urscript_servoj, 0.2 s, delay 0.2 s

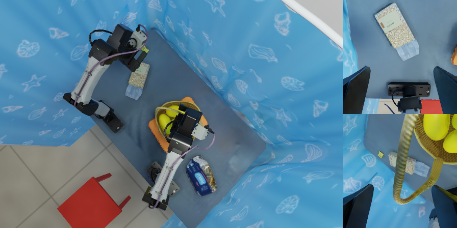R joints 24 78 88 -68 -6 89, 273 -51 286, 44 30 -84, -77 -36 -53, 80. L joints 11 86 111 -87 5 9, 279 278 317, 47 1 -88, 2 -100 0, 87. Camera 137 -149 1356, 10 11 -99, 74 -67 0
servoj([0.4193, 1.3585, 1.5347, -1.1865, -0.0961, 1.5578]) # right
rq_move(19) # right
servoj([0.1971, 1.5015, 1.9292, -1.5141, 0.0846, 0.1564]) # left
rq_move(0) # left

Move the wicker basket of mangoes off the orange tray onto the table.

servoj([0.4262, 1.3660, 1.5023, -1.1231, -0.0846, 1.5471]) # right
rq_move(255) # right
